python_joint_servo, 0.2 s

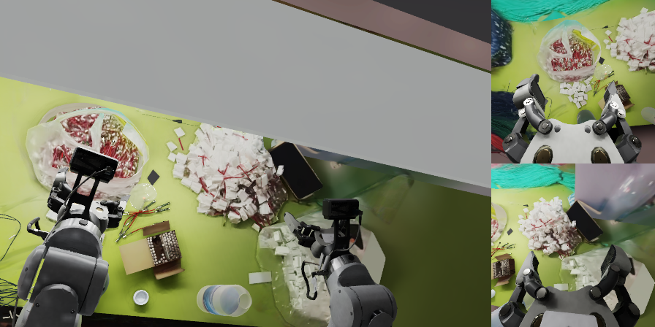R joints -89 -78 93 -126 -76 -2 64, 458 -249 193, 80 11 -59, 14 -99 0, 121. L joints 82 -86 -85 -125 83 -3 -79, 449 206 203, 69 -10 -72, -17 -98 -2, 110. Camera 267 239 1067, 28 -34 -90, 5 -93 37
right.servo_j([-1.549, -1.366, 1.617, -2.196, -1.327, -0.040, 1.121])
right.gripper.move(0.121)
left.servo_j([1.426, -1.493, -1.489, -2.183, 1.445, -0.044, -1.377])
left.gripper.move(0.110)

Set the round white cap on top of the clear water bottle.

left.servo_j([1.081, -1.200, -1.089, -2.087, 1.255, 0.374, -1.534])
left.gripper.move(0.092)
